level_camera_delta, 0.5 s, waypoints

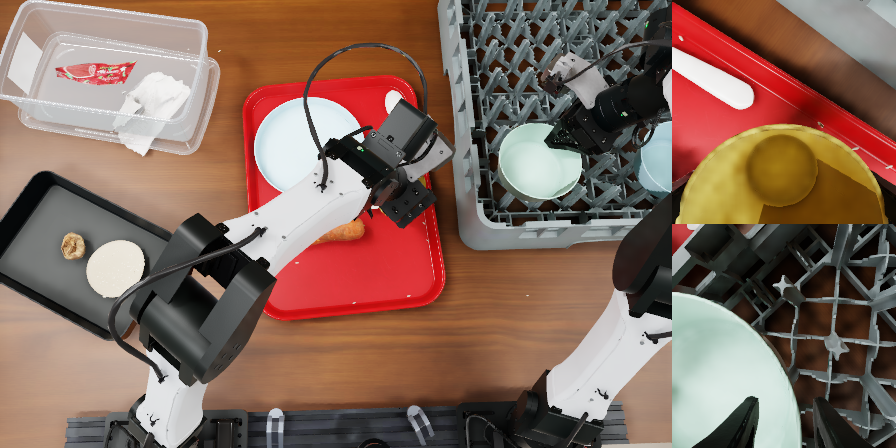R 333 751 372, -37 92 9, 64 18 75, 28. L 110 815 315, 35 90 27, 61 0 -79, 75. Camera 891, 1 95 30, 100 -1 0

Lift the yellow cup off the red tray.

R500458497513500496561 L502479502504500496494
